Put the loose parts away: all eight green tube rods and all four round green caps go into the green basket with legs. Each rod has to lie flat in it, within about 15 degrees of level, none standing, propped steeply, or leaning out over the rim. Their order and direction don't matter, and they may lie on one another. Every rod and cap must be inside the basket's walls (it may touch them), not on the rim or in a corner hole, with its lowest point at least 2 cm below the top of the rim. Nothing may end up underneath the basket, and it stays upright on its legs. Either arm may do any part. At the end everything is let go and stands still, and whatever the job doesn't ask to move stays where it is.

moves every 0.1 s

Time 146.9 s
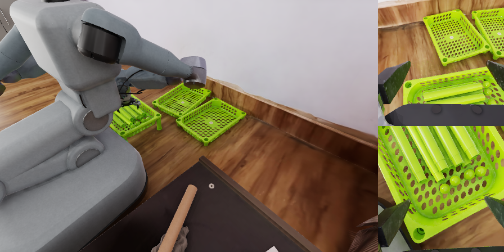C541 R410666469486591539594500535102e507581417 L392624524569556547556500417101e303587407

hold
hold
hold
hold
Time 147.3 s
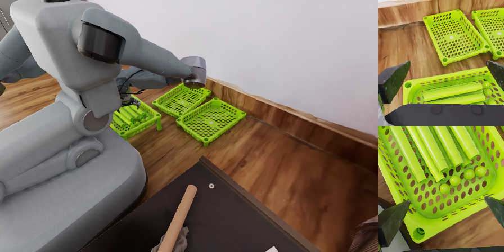C541 R410666469486591539594500535102e507581417 L392624524569556547556500417101e303587407

done
